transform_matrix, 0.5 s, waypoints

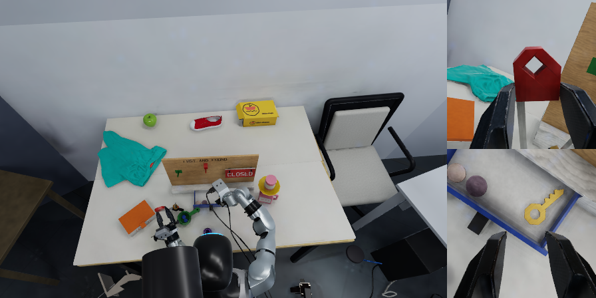R 357 -30 75, 36 25 -90, 54 -84 -2, 34. L 297 227 133, 86 39 33, 27 -89 36, 36. Camera -82 -23 1177, 55 -2 -84, -5 -100 -1
right matrix: 0.762 0.539 0.358 0.357 0.478 -0.842 0.251 -0.030 0.437 -0.020 -0.899 0.075; gripper: 0.034
left matrix: -0.432 0.266 0.862 0.297 0.222 -0.895 0.387 0.227 0.874 0.359 0.328 0.133; gripper: 0.036

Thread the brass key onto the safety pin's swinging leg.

right matrix: 0.794 0.495 0.353 0.364 0.452 -0.869 0.202 -0.039 0.406 -0.001 -0.914 0.062; gripper: 0.035
left gripper: 0.025
